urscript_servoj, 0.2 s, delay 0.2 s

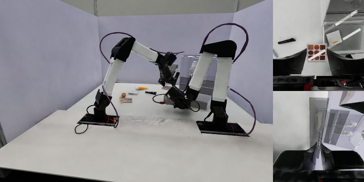R joints 70 91 15 22 70 -38, 221 -192 50, 95 -14 -27, 27 -2 96, 10. L joints -53 114 90 -22 -14 -15, 345 -84 107, 60 -37 -71, -52 -85 0, 73. Camera -674 9 403, 94 13 -32, 14 -99 0
servoj([1.2301, 1.5903, 0.2582, 0.3809, 1.2198, -0.6553]) # right
rq_move(227) # right
servoj([-0.9187, 1.9956, 1.5762, -0.3872, -0.2485, -0.2577]) # left
rq_move(40) # left

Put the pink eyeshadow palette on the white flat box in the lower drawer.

rq_move(255) # right
servoj([-1.0334, 2.2455, 2.0602, -0.6628, -0.3930, -0.4088]) # left
rq_move(89) # left
